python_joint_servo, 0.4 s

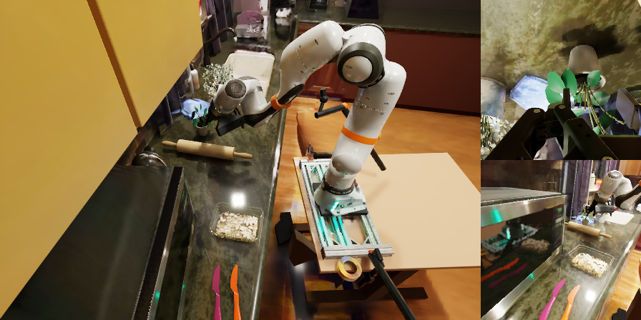R joints -30 -2 3 -136 -59 161 79, 536 -280 125, 36 -51 -78, 82 58 -1, 51. Camera 420 647 841, -2 -69 -73, -100 3 0
arm.servo_j([-0.524, -0.027, 0.053, -2.377, -1.030, 2.807, 1.374])
arm.gripper.move(0.051)

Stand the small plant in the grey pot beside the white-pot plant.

arm.servo_j([-0.545, 0.220, 0.019, -2.215, -1.249, 2.873, 1.566])
arm.gripper.move(0.088)
